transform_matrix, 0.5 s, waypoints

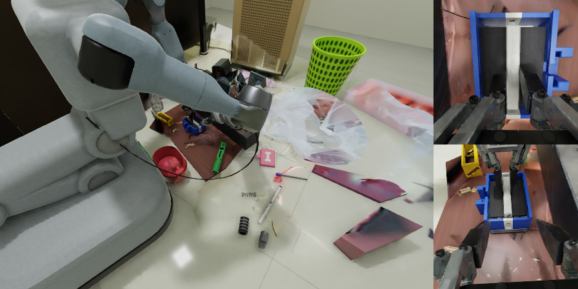R 416 75 120, -4 75 -65, 100 6 0, 57. L 404 179 59, 2 -22 -98, -100 -7 0, 15. Camera -97 -660 893, 43 53 -74, 77 -63 0
right matrix: -0.040 0.998 -0.040 0.416 0.654 0.056 0.755 0.075 0.756 0.004 -0.655 0.120; gripper: 0.057
left matrix: 0.066 -0.998 0.016 0.404 -0.974 -0.068 -0.218 0.179 0.219 -0.002 -0.976 0.059; gripper: 0.015

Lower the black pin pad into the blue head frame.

right matrix: -0.040 0.998 -0.040 0.416 0.654 0.057 0.754 0.075 0.755 0.004 -0.655 0.120; gripper: 0.056
left matrix: 0.064 -0.998 0.016 0.404 -0.974 -0.066 -0.217 0.178 0.218 -0.001 -0.976 0.044; gripper: 0.000
